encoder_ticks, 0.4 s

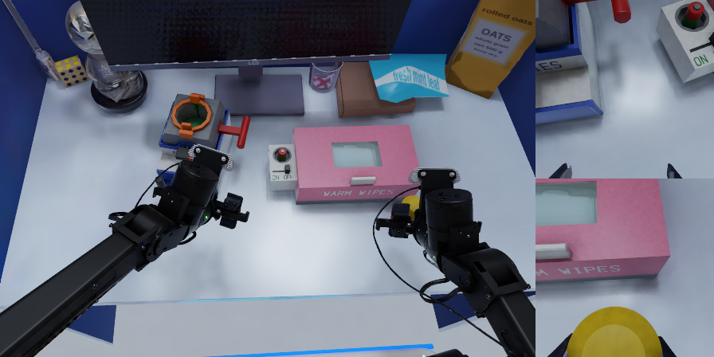R joints 12 54 44 -35 12 12, 293 -286 154, 69 -8 -72, -11 -99 0, 50. L joints -35 86 65 -28 -11 -11, 345 85 144, 61 -24 -75, -37 -93 0, 59. Camera 7 20 851, 46 -5 -89, -6 -100 2
2188,2665,2550,1651,2188,2187,50,1649,3023,2784,1728,1922,1919,59

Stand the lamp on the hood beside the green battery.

2305,2764,2637,1653,2272,2274,37,1688,2877,2667,1723,1961,1972,60
